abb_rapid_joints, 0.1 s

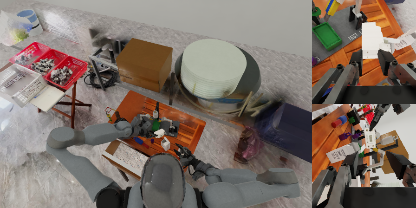R joints 3 15 -97 123 -16 -6 38, 365 -88 156, 69 70 -17, 39 -16 91, 54. L joints 131 43 -74 -110 -105 15 5, 461 50 148, 24 -64 -73, -75 -60 27, 29. Camera -110 4 1338, 57 3 -82, 3 -100 -2
T_ROB_R: MoveAbsJ [2.9,15.3,-96.6,122.7,-15.8,-5.6,38.3], vmax, fine, tool0;
T_ROB_R: g_MoveTo 53.6;
T_ROB_L: MoveAbsJ [131.2,42.5,-73.6,-109.9,-105.0,14.5,5.4], vmax, fine, tool0;
T_ROB_L: g_MoveTo 28.8;

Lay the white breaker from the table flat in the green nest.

T_ROB_R: MoveAbsJ [2.6,14.7,-97.0,122.7,-16.3,-5.1,38.8], vmax, fine, tool0;
T_ROB_R: g_MoveTo 54.2;
T_ROB_L: MoveAbsJ [131.8,41.7,-73.5,-112.8,-106.1,11.9,-1.4], vmax, fine, tool0;
T_ROB_L: g_MoveTo 0.0;
